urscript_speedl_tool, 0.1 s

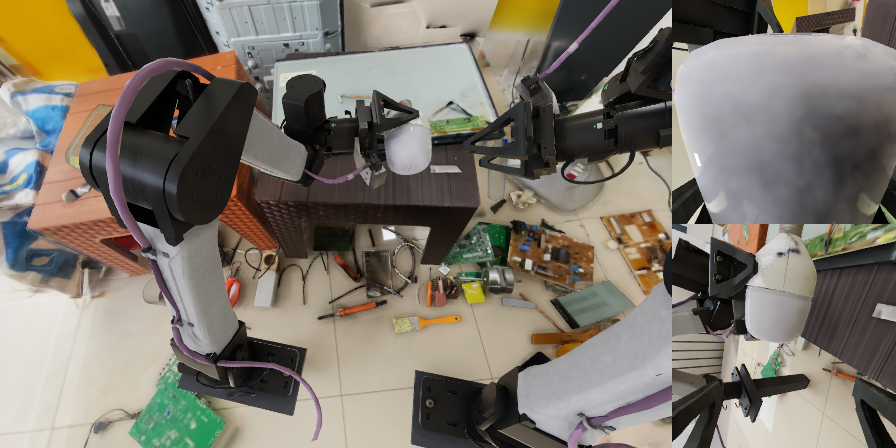R 189 364 275, -83 51 23, 56 79 25, 90. L 89 401 363, 100 7 7, -7 99 9, 78. Camera 512, -8 91 42, 100 9 0

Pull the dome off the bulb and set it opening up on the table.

speedl(in_tool([0.003, 0.013, 0.030, 0.20, 0.05, 0.00]), a=5) # right
rq_move(0) # right
speedl(in_tool([0.021, -0.019, 0.051, 0.20, 0.33, 0.36]), a=5) # left
rq_move(90) # left
